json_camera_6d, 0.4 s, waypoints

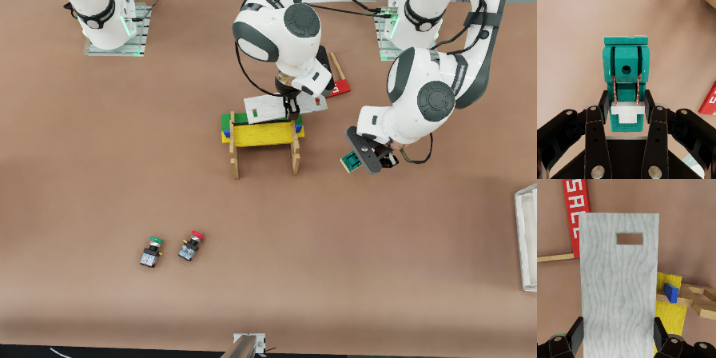R 49 -211 1001, -3 22 97, 20 96 -21, 74. L 271 -75 971, -5 19 98, -51 -85 14, 45. Camera 1033, 0 -34 -94
{"right": {"position": [0.049, -0.211, 1.001], "rotation": [0.980, -0.185, 0.071, 0.197, 0.957, -0.215], "gripper": 0.074}, "left": {"position": [0.271, -0.075, 0.971], "rotation": [-0.857, 0.494, -0.145, -0.512, -0.848, 0.139], "gripper": 0.045}}

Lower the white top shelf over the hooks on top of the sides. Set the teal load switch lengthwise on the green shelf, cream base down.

{"right": {"position": [0.000, -0.135, 0.943], "rotation": [0.995, -0.089, 0.034, 0.095, 0.952, -0.291], "gripper": 0.034}, "left": {"position": [0.291, -0.199, 0.987], "rotation": [-0.983, 0.174, -0.067, -0.186, -0.941, 0.283], "gripper": 0.005}}
